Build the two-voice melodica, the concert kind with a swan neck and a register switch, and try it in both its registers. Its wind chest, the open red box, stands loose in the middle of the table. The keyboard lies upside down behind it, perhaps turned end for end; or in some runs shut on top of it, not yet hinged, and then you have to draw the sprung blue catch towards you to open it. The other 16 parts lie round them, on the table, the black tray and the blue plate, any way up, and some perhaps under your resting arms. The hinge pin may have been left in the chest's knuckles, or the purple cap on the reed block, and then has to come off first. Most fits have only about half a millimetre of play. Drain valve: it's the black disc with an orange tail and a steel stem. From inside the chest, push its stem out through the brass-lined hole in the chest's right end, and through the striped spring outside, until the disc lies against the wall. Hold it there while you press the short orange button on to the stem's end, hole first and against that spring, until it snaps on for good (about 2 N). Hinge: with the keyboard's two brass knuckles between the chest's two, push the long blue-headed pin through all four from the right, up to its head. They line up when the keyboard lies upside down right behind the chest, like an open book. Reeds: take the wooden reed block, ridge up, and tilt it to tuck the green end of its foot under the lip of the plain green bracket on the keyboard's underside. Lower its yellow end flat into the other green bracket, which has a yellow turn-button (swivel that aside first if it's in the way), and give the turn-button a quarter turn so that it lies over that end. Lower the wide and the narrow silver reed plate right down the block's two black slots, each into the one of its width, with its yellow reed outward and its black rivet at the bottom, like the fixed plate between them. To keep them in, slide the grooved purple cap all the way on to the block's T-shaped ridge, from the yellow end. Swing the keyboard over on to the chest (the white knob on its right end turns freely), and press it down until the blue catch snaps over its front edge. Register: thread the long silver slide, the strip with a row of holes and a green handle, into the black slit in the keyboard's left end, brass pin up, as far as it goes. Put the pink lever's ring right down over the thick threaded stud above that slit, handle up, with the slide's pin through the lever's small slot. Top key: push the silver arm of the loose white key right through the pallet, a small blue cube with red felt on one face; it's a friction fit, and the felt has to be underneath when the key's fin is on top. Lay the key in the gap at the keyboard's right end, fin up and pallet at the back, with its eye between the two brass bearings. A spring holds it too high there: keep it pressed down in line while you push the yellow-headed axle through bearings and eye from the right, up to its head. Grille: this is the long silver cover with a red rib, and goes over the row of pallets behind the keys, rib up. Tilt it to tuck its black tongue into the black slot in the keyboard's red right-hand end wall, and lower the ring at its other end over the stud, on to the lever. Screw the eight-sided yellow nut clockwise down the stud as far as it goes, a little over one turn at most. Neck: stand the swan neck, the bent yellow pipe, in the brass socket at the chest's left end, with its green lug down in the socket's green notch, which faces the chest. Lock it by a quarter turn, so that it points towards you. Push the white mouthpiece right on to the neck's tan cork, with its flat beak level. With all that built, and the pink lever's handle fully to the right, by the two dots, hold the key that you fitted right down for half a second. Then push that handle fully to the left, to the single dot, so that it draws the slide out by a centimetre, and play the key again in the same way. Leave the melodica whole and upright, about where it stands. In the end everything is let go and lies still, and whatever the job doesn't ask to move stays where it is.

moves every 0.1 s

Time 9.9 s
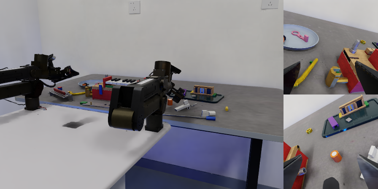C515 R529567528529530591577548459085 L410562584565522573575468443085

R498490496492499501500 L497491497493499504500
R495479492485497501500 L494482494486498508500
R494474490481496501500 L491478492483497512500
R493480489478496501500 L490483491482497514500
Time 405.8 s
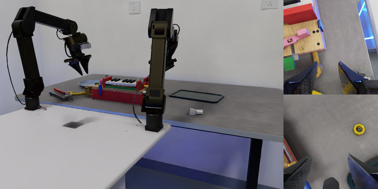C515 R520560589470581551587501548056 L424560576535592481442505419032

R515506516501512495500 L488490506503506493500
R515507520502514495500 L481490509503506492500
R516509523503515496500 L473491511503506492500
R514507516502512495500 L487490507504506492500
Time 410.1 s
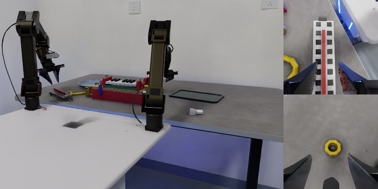C515 R526577613496571570600503503056 L383573583539586467426508433032

R508503500500503497500 L504495510506499497500
R508501501500503497500 L504495510506499497500
R508500502501503497500 L504494510506499497500
R508500502501503497500 L505494510507499497500
R508501502500503497500 L504494509506499498500
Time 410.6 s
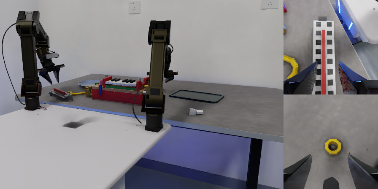C515 R526578613496571570600503503056 L383573583539586467426508433032

R508500502500503497500 L504494509506499498500
R508501501500503497500 L504495509506498497500
R508503500500503497500 L504495510506498497500
R508503500500503497500 L505494510506499497500
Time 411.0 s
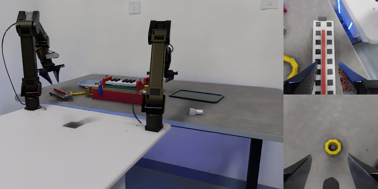C515 R526578613496571570600503503056 L383573583539586467426508433032

R508501501500503497500 L505494510506499497500
R508500502500503497500 L505494510506498497500
R508501501500503497500 L504494509506498497500
R508502500500503497500 L505494509506499497500
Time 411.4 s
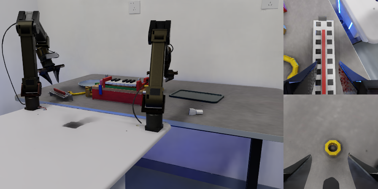C515 R526577613496571570600503503056 L383573583539586467426508433032

R508503500500503497500 L505494509506499497500
R508501501500503497500 L505494509506498497500
R508500502501503497500 L504494509506498497500
R508501501501503497500 L505494509506499497500
R508501501500503497500 L505494509506499497500
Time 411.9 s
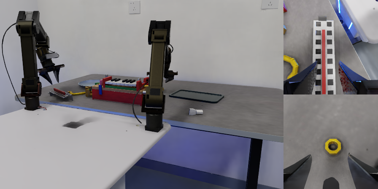C515 R526578613496571570600503503056 L383573583539586467426508433032

R508500502500503497500 L505494509506498497500
R508500502500503497500 L504494509506498497500
R508502500500503497500 L505494509506499497500
R508503500500503497500 L505494509506499497500
